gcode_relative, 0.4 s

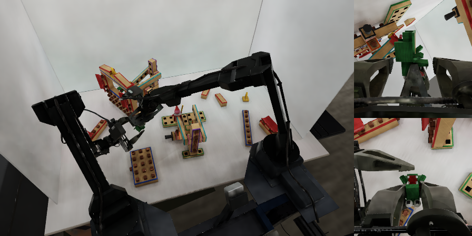R 358 129 145, 38 28 -88, 40 -91 -12, 19. L 355 143 133, 37 -91 -16, 85 26 46, 63. Camera -220 190 828, 60 -24 -76, -38 -92 -1

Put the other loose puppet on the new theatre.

T1 G91 G1 X7.7 Y-10.8 Z2.2 A-0.8 B0.6 C-1.4 S0.0
T2 G91 G1 X-14.6 Y39.7 Z7.7 A0.0 B-0.9 C-0.1 S63.4
